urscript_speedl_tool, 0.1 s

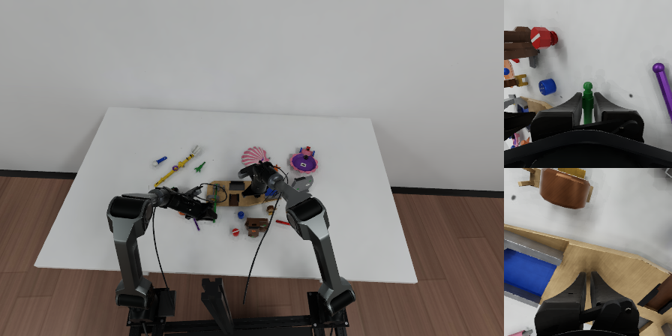R 46 1027 581, -8 99 13, -87 0 -48, 4. L -131 1027 476, 70 72 0, -72 70 -2, 12. Camera 1053, 2 82 57, 100 -3 0

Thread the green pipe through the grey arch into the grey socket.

speedl(in_tool([0.000, 0.000, 0.000, 0.00, 0.00, 0.00]), a=5) # right
rq_move(245) # right
speedl(in_tool([-0.007, 0.001, 0.000, 0.04, 0.00, 0.00]), a=5) # left
rq_move(241) # left
